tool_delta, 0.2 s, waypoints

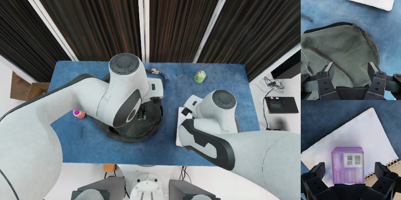R 220 767 180, -1 100 1, 64 0 77, 85. L -28 640 216, 9 100 1, 9 0 -100, 58. Camera 848, 1 93 37, 100 -1 0

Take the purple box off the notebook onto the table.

R497499488501498500501 L500500500500500500501
